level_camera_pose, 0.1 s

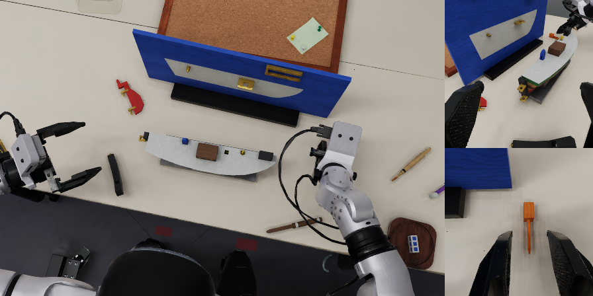R 218 899 250, 18 71 69, 97 0 -25, 31. L -232 779 213, 89 21 42, 42 0 -91, 81. Camera 940, 0 96 26, 100 0 0
R554725313518571569597500475031 L442695303589521542542500409081

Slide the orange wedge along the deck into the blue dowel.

R555725313518570569597500475031 L442695303589520542543500409082
